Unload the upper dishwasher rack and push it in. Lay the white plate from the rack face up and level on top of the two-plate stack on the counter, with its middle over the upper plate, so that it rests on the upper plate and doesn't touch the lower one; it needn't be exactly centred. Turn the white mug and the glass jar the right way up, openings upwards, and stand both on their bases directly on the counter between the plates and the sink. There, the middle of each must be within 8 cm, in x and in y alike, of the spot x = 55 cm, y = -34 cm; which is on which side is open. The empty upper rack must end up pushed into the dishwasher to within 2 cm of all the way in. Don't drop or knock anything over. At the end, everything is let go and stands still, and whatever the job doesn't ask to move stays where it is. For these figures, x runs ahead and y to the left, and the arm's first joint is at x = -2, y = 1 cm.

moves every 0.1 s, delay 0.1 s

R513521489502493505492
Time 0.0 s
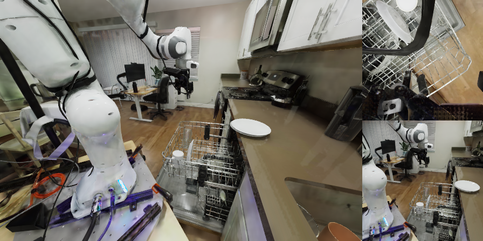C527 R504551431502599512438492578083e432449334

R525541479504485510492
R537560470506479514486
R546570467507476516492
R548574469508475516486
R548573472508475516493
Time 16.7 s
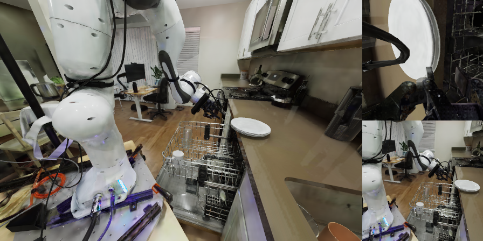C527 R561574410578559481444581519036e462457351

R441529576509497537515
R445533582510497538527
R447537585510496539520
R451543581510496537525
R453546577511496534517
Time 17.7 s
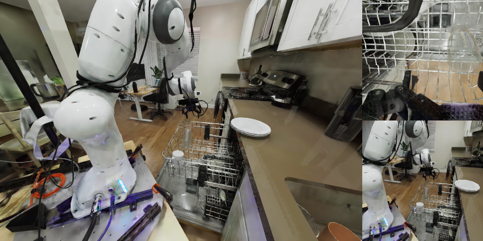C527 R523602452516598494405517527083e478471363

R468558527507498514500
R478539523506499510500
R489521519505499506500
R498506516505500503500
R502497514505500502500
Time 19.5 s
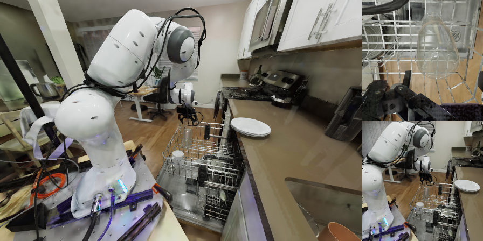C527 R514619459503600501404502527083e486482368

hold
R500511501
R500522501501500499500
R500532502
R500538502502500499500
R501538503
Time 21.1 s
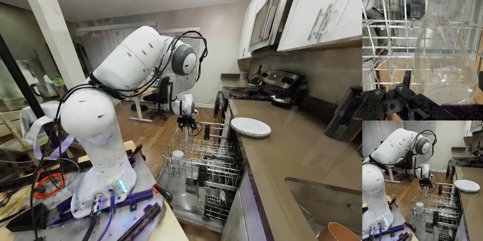C527 R514638459503600504403502525083e489493375

R501509503501502498460
R501506503501502498460
R500504503501502498460
R500504502501501498460
R500504502501501498460
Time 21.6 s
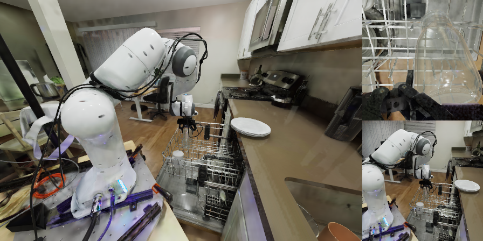C527 R514639459503600504403502526077e490494375

R500504502501501498460
R500504502
R500504502
R500504502
R500504502
R500504502
R500504502
R500504502
R500504502
R500504502
R500504502
R500504502
R500504502
R500491503
R501478505
R501457506
R501437507
R501417505
R500404502500501499490
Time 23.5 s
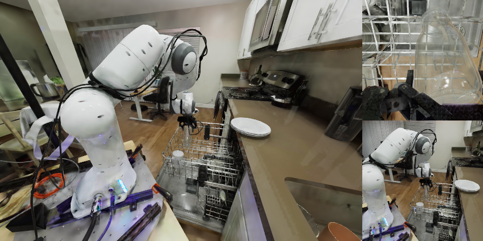C527 R516632461504600506404502527077e488490374

R506397491499504498490
R512397479498506497490
R518398468497508497490
R522400462497510496490
R524401460497511496490
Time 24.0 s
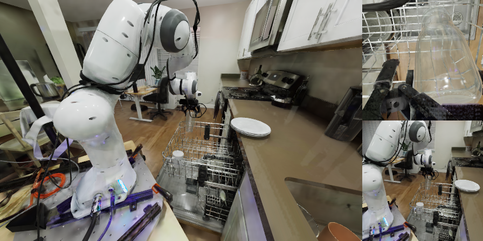C527 R521601465506599509405502532077e481474364

R523402460497512496490
R523407457497513496490
R524413454497514495490
R528424446498517494490
R531434440499520494490
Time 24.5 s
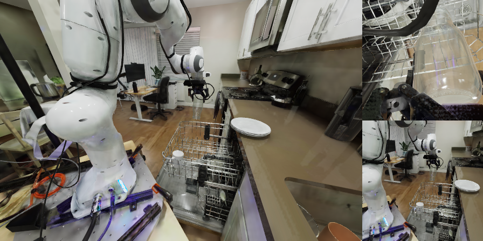C527 R534564453512599509413506549077e466459352

R535448429499524494490
R537459419500528493490
R538470410500532492490
R538476405501534491490
R538480405502535491490
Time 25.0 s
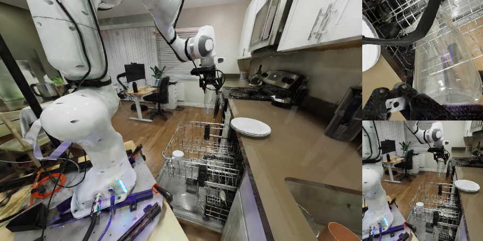C527 R551546430522597507432511573077e453453345

R538481406503536490490
R536484407503536490490
R536486408503536489490
R534489408502537488490
R532492409502537488490
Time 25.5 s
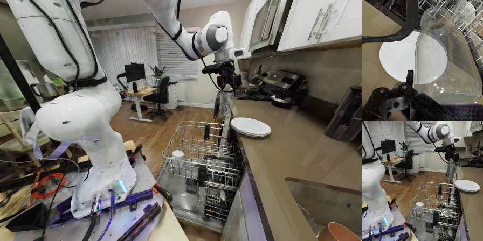C527 R568540397533594499470511595077e446450339

R529496409502538488490
R526499410502538488490
R524501410503538488490
R523502411503538487490
R522504416503536488490
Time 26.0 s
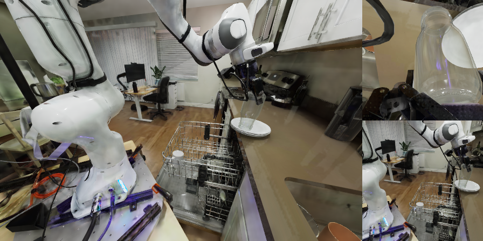C527 R581539364541590486518507598077e445450336

R521507421502534489490
R517516439502526492490
R515523454501518494490
R513530468500510496490
R511534475500505497490
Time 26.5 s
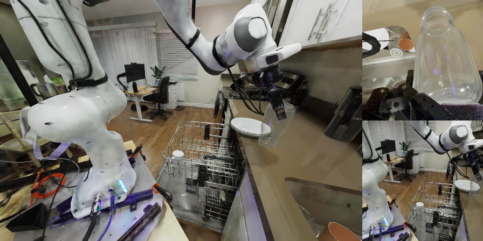C527 R587543338543586474551501586077e449450333

R507525484499503498490
R504515490
R502505495
R501499497
R501497497
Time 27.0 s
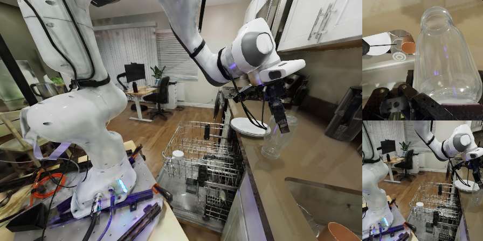C527 R589551334543586473553500585077e455451331

R500497497
R500498498
R500498498
R499498499
R499498499
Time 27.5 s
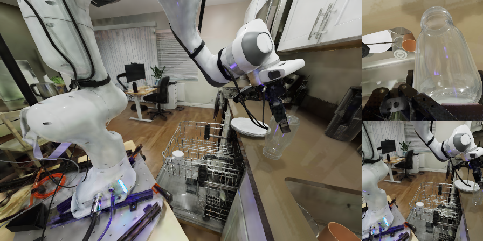C527 R590551334544585472554500584077e455451331

hold
hold
hold
hold
hold
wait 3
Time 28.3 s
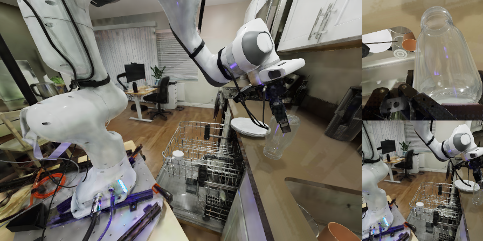C527 R590551333544585472554500584077e454451331

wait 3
R499504500501500501490
R498507500
R498508500501500502490
R499511500
R500512501502500503490
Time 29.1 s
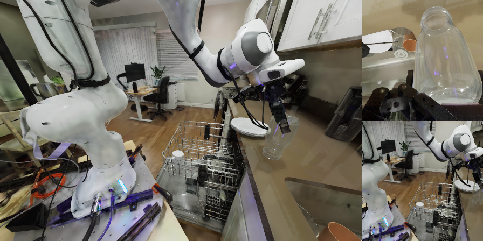C527 R589551333544585472554500584077e454451331

R501512501502500503490
R502513501502500502490
R502515502502499502490
R502514502502499502490
R503514502
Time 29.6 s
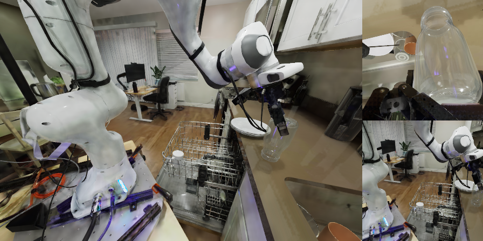C527 R588553333543586472554501584077e455452331

R504515502
R504513502
R505514501
R505515501
R505514501
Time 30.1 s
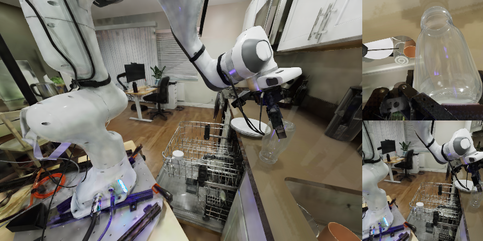C527 R588556333542587473554501584077e456452331

R504515501
R504515501
R504513500
R504515500
R503518500
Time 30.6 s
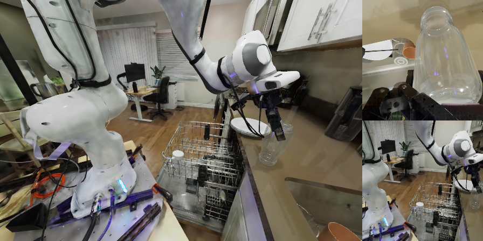C527 R588559333542586472554501584077e458452331

R503519500
R502519501
R500500500500500500490
hold
hold
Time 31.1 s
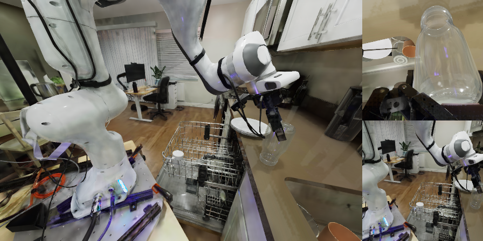C527 R589559333543586472554500584077e458452330

hold
R500500500500500500514
R500500500500500500506
R500500500500500500506
hold
R499503501
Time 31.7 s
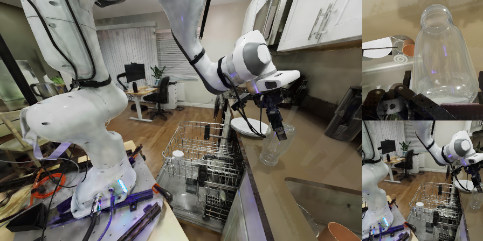C527 R589558333544585472554500584083e458452331

R499505501
R499505501
R499505501
R499505501
R499505501
R499505501
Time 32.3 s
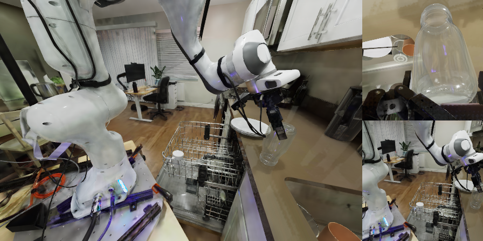C527 R589558333544585472553500584083e457452331

R500506500496500494500
R501507499492500486500
R501509500489500480500
R500511502489500478500
R501510503489500478500
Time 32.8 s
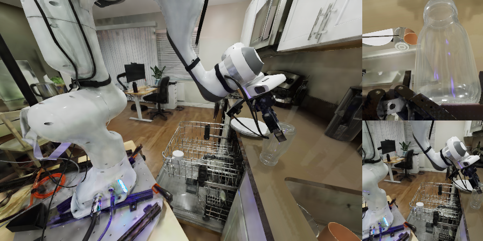C527 R589559332555575463553502585083e458452331

R503509502488500477500
R505508498487501477500
R507508498486501476500
R508509498487501477500
R508509500489501479500
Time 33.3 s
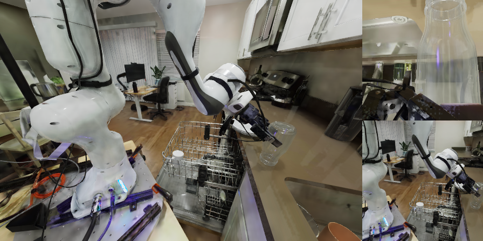C527 R589563331574549454553501585083e461453333

R508508501491501482500
R508507500491500484500
R508507499491500484500
R507507499490500484500
R505507500493500488500
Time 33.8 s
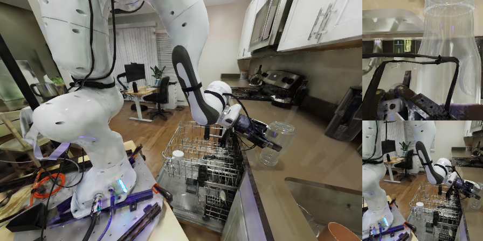C527 R591565331581528449553500585083e468456335

R504506502496500493500
R504503501498500496500
R504498500499501497500
R504497500
R503498501
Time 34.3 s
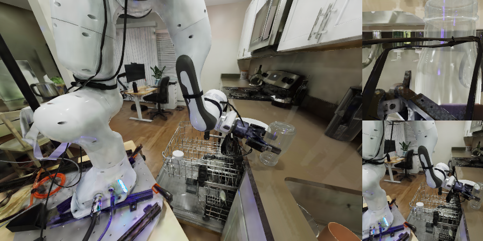C527 R591567331584518448553500585083e473459336

R503498501
R503498501
R503499501
R503499501
R503499501
R503499501
R503499501
R503500501
R503501500
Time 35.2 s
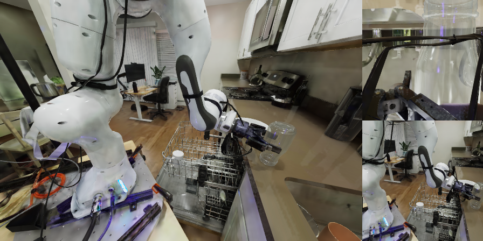C527 R592567331584516448553499585083e473459336

R502501499
R502501498
R501501498
hold
hold
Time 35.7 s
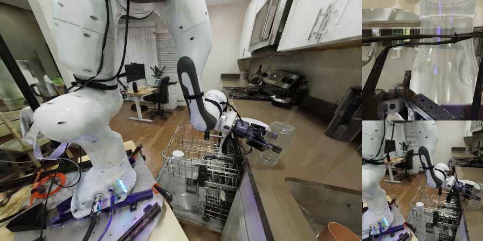C527 R592567331584516447553499585083e474460336

hold
hold
hold
hold
hold
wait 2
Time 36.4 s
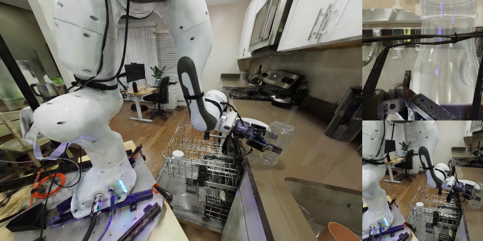C527 R592567331583516447554499584083e474460336

R499500500499500501460
R499500500499500501460
R499500500499500501460
R499500500499500501460
R499500500499500501460
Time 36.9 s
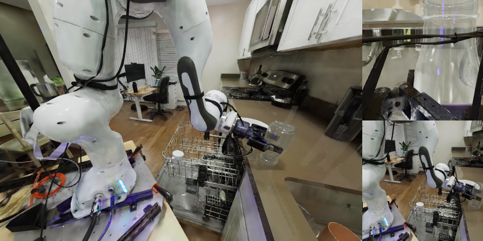C527 R592567331583516447554499584076e474460336

R499500500499500501460
hold
hold
hold
hold
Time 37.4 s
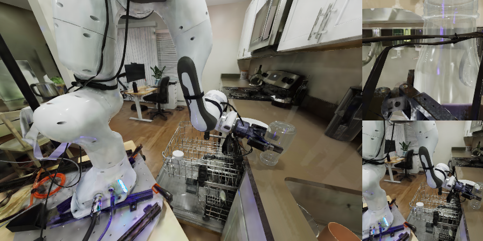C527 R592567331583516447554500584076e474460336

R499489500
R499478500
R500471499492499504490
R502465500484497507490
R504467500470494513490
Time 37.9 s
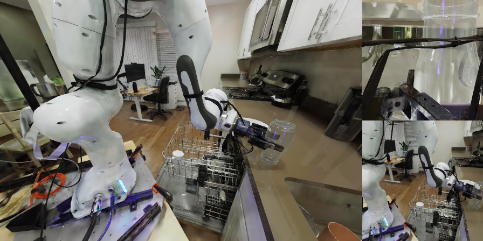C527 R592564331583515446553506584076e473459336

R504472500459493519490
R505478499450492522490
R506479499445491523490
R508480499443490523490
R509482500442490523490
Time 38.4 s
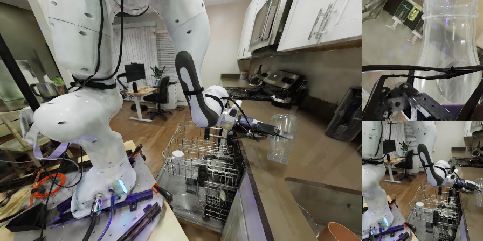C527 R594559330584510446536563569076e471458336

R510484500441491523490
R511486500441492523490
R512489500440493522490
R514490500440494522490
R515492500440495521490
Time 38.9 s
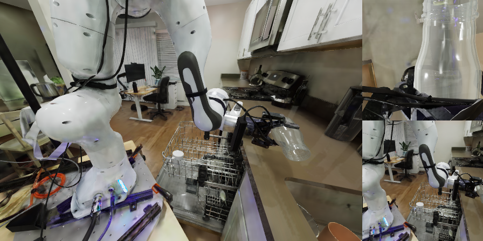C527 R597556329587502451502600507076e473459337

R517493501440496520490
R520494501440497519490
R523496502440497518490
R524497501440498518490
R525498501439498517490
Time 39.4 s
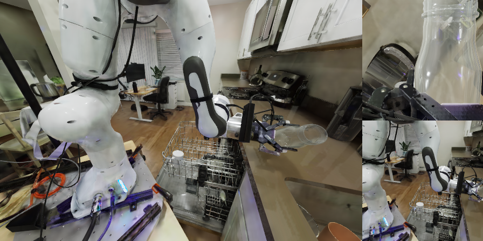C527 R601557327590494456473572436076e477462338

R524499501441498516490
R524499502443498515490
R519504503459498510490
R515508504473498505490
R511504506486498501490
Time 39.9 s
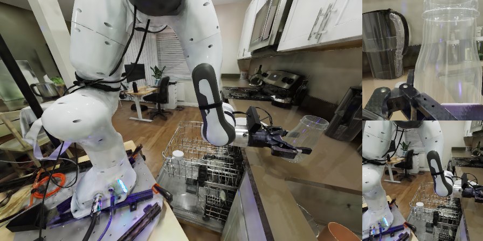C527 R606560325592488463464509407076e482466340

R509500506493497498490
R508494506497497497490
R508490505499497496490
R507489504499497496490
R506489504500497496490
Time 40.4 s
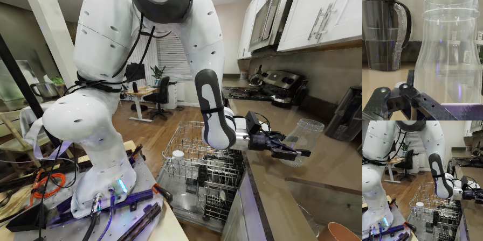C527 R607564326592488464463499407076e485468341

R506489504500497496490
R506490504500497496490
R506490504500497496490
R506490504500497496490
R506490504500497496490
R506490504500497496490
R505492503500498497490
R503495502501498498490
R501498501
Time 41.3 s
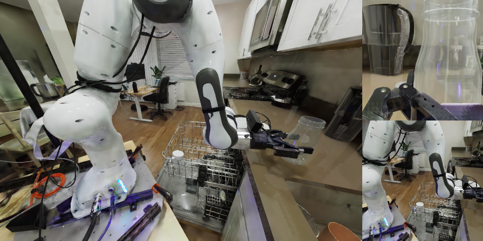C527 R609561327593485465465498406076e485468342

hold
hold
hold
hold
hold
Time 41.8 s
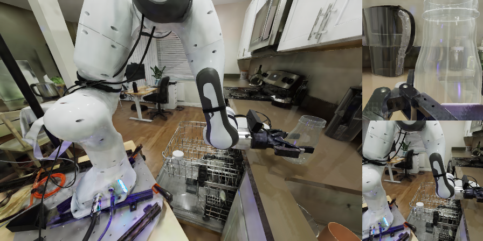C527 R609561327593485466466499406076e485468342

hold
hold
hold
R499503500
R499506500
R499507500
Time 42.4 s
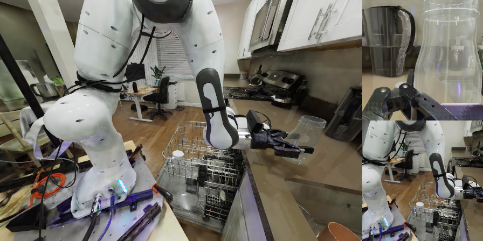C527 R609561327593485466466500406076e485469342

R499508499
R500509499
R500507500
R501507500
R502508500
